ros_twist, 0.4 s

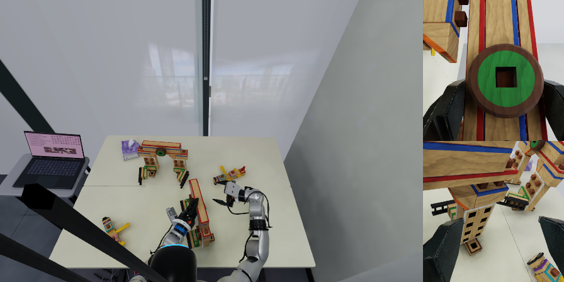R 377 -126 211, 37 87 -32, 91 -28 29, 69. L 312 -40 226, 86 -50 -2, 1 -2 100, 64. Camera -62 -68 1000, 68 -4 -73, -3 -100 2

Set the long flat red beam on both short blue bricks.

right_twist: {linear: {x: 0.010, y: 0.012, z: -0.025}, angular: {x: -0.23, y: -0.11, z: 0.09}}
right_gripper: {position: 0.070}
left_twist: {linear: {x: -0.002, y: -0.002, z: 0.003}, angular: {x: -0.01, y: 0.00, z: 0.00}}
left_gripper: {position: 0.022}
